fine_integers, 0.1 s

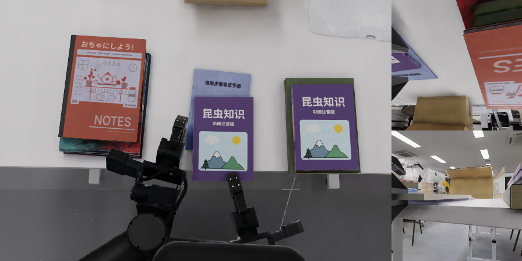R 281 -46 10, 94 33 0, 0 0 -100, 8. L 389 89 59, 86 -15 -49, 49 -9 87, 31. Camera 138 31 1152, 22 2 -98, 9 -100 0
28092,-4643,1020,-13519,9543,-9586,752,38904,8864,5904,16868,14146,8218,3148

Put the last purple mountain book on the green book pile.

28275,-7911,3912,-13509,9524,-9587,0,38893,8857,5894,16845,14141,8235,3172
